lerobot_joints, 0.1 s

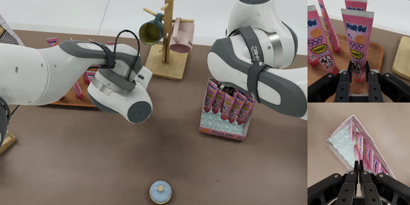R joints 63 12 -41 -107 2 116 -25, 547 -168 164, 3 -7 -100, 76 -65 7, 4. L joints -16 23 -19 -117 102 131 -132, 667 212 64, 80 35 -49, 40 -91 0, 26. Camera 2 2 851, 57 7 -82, 12 -99 -1
{"right_j1.pos": 63.4, "right_j2.pos": 11.5, "right_j3.pos": -40.6, "right_j4.pos": -106.8, "right_j5.pos": 1.8, "right_j6.pos": 116.3, "right_j7.pos": -24.9, "right_grip.pos": 5, "left_j1.pos": -16.2, "left_j2.pos": 22.6, "left_j3.pos": -19.2, "left_j4.pos": -117.2, "left_j5.pos": 102.3, "left_j6.pos": 131.0, "left_j7.pos": -132.4, "left_grip.pos": 30}

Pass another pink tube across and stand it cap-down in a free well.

{"right_j1.pos": 62.9, "right_j2.pos": 12.0, "right_j3.pos": -40.4, "right_j4.pos": -107.5, "right_j5.pos": 3.4, "right_j6.pos": 117.3, "right_j7.pos": -25.8, "right_grip.pos": 0, "left_j1.pos": -16.1, "left_j2.pos": 22.7, "left_j3.pos": -19.3, "left_j4.pos": -117.4, "left_j5.pos": 101.8, "left_j6.pos": 131.3, "left_j7.pos": -132.0, "left_grip.pos": 0}
